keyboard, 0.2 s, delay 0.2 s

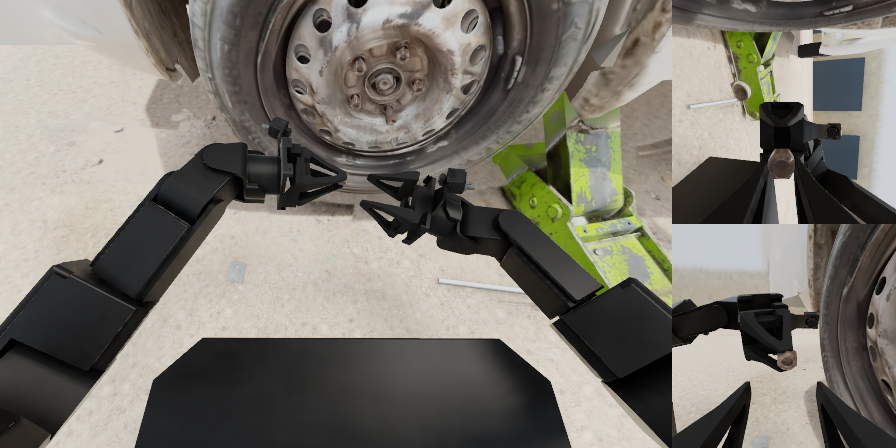R 57 385 281, -93 -26 26, 27 0 96, 49. L 3 370 294, 96 24 12, 25 -97 -7, 19. Base. Camera 761, 0 87 50, 100 0 0

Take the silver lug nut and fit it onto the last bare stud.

R> a17 r6 w6 L> x13
